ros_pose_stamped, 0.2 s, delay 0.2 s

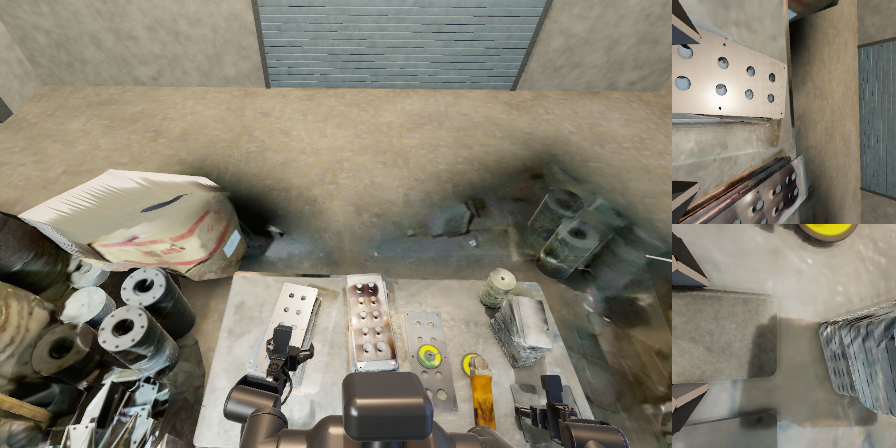R 208 -551 6, 43 0 -90, -1 -100 0, 83. L 353 223 177, 79 -13 -60, -15 -99 2, 107. Camera -83 76 1264, 65 2 -76, 2 -100 0
right_pose: {position: {x: 0.2075, y: -0.5515, z: 0.0057}, orientation: {x: -0.976, y: 0.004, z: -0.218, w: 0.001}}
right_gripper: {position: 0.0831}
left_pose: {position: {x: 0.3530, y: 0.2228, z: 0.1768}, orientation: {x: 0.891, y: -0.061, z: 0.447, w: 0.041}}
left_gripper: {position: 0.1066}

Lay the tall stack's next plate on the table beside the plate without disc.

right_pose: {position: {x: 0.2067, y: -0.5513, z: 0.0045}, orientation: {x: -0.976, y: 0.004, z: -0.219, w: 0.000}}
right_gripper: {position: 0.0981}
